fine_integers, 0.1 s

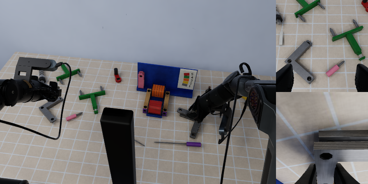R 404 -156 26, 14 47 -87, -96 29 0, 20. L 288 297 203, 71 1 -70, 2 -100 0, 63. Camera -191 -49 766, 67 10 -74, 15 -99 0
40397,-15635,2582,-16097,21605,4209,2009,28808,29744,20277,-28907,-225,-12132,6314

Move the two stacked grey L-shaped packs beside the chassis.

40401,-15649,1510,-16045,21524,4364,756,28798,29741,20273,-28908,-204,-12126,6354
